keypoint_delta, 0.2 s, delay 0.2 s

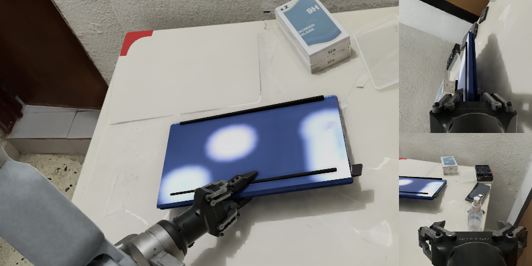R 185 699 276, -7 56 82, 100 -2 10, 102. L -134 804 472, 73 27 63, 2 91 -41, 25. Camera 862, -23 78 58, 96 28 0

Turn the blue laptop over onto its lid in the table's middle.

L497504494500481508501526488
